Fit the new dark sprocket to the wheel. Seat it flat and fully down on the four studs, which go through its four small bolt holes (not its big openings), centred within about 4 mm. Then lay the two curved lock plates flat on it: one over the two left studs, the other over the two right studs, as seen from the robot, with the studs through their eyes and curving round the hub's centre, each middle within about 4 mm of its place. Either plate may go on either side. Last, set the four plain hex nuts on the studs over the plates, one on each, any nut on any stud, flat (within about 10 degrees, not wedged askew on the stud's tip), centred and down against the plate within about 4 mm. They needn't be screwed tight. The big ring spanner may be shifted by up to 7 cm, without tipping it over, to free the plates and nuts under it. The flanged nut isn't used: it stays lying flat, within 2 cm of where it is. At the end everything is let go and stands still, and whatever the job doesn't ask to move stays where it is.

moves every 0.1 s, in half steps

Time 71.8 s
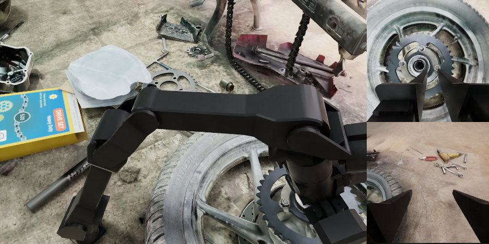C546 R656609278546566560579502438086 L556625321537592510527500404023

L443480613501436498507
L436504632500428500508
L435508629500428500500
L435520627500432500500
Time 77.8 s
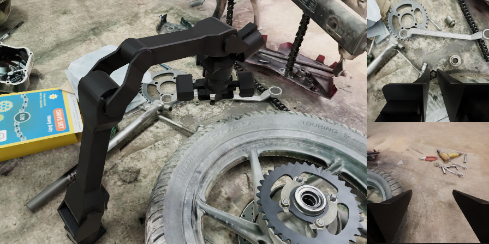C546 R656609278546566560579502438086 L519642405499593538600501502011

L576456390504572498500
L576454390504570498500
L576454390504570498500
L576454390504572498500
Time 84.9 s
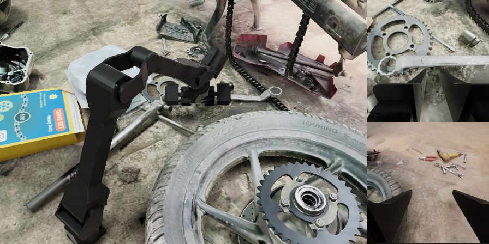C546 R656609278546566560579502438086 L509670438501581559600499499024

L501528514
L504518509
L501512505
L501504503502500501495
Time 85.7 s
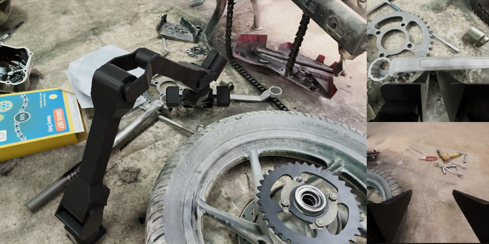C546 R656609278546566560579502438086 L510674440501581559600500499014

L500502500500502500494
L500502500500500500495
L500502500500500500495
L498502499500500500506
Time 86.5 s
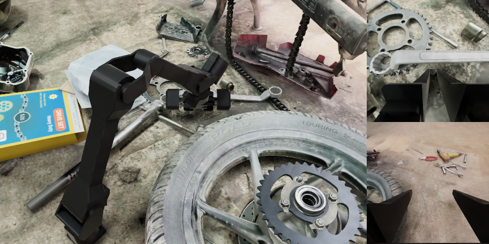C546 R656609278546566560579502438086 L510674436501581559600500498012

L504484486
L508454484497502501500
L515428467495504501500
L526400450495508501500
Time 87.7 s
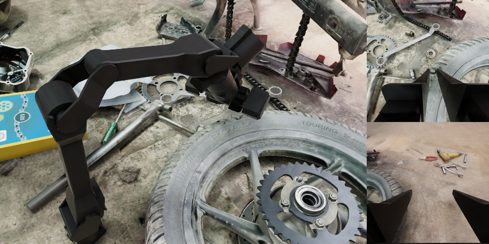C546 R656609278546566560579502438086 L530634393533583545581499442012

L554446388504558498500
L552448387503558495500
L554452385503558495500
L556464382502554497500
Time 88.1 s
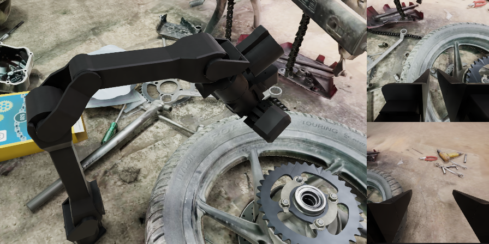C546 R656609278546566560579502438086 L541624371550582529552499415012

L557476380502550497500
L556496377502544497500
L556510377503540499500
L546522397500532500500
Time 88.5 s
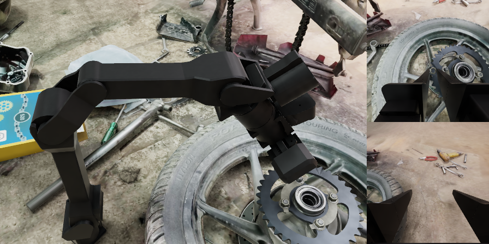C546 R656609278546566560579502438086 L552624347557581514525499403012

L536528421500524500500
L519518460501512498500
L507506485
hold
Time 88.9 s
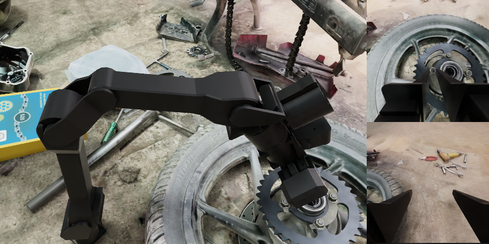C546 R656609278546566560579502438086 L555628339558581509517499401012

hold
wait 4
L501506503
L501512503
L502514501
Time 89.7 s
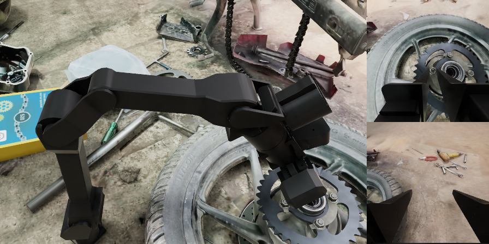C546 R656609278546566560579502438086 L555629340559581510517499401012

L500512500
L500510500
L501512498
L500510500
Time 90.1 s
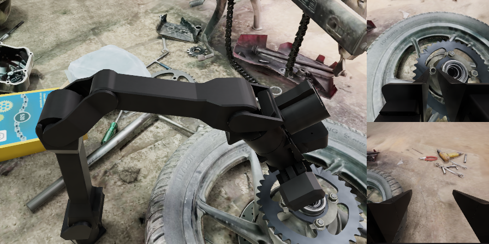C546 R656609278546566560579502438086 L555631340558581510517499401012

L500512500
L501508498
hold
hold
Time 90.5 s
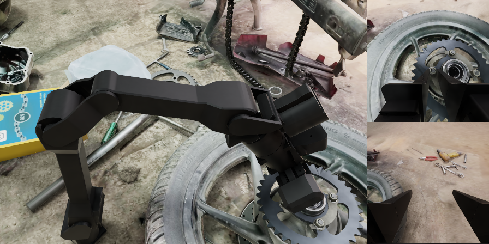C546 R656609278546566560579502438086 L555632340559580510517499401012

hold
L500500500499498502514
L500498500500498500509
hold
L500500500500500500495
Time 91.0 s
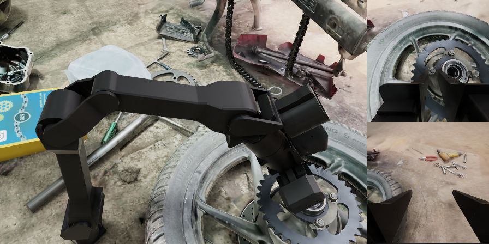C546 R656609278546566560579502438086 L556632339559580510517499401019

L495472497501502503510
L491444492500504504500
L467430470499518513539
L446436451501528522535
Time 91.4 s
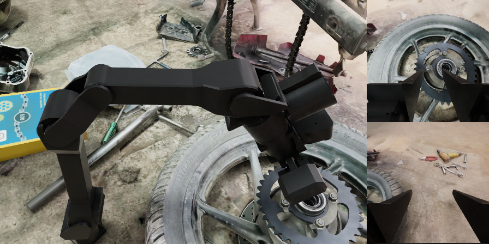C546 R656609278546566560579502438086 L553623338556583508514500401039

L442448446500532523540
L451458454499528521526
L473478474500516512515
L490492489
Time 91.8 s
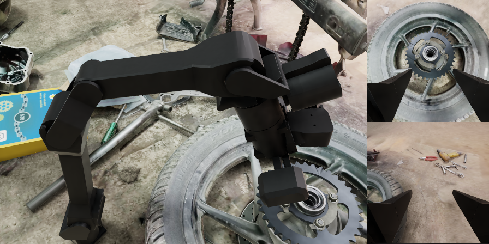C546 R656609278546566560579502438086 L543615328544590497494500400086

hold
hold
hold
hold
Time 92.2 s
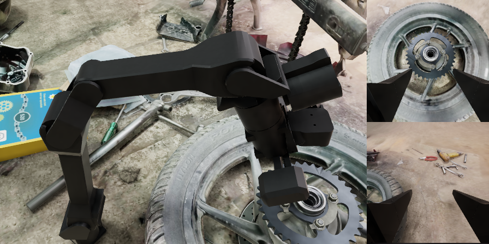C546 R656609278546566560579502438086 L543615329544590498494500400086

hold
hold
hold
hold
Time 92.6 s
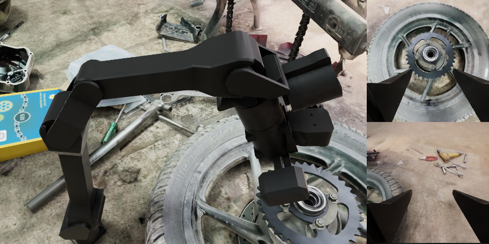C546 R656609278546566560579502438086 L543615329544590498494500400086

hold
hold
hold
hold
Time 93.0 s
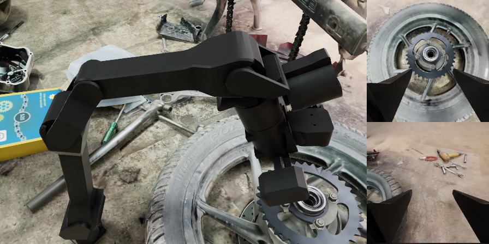C546 R656609278546566560579502438086 L543615329544590498494500400086

done
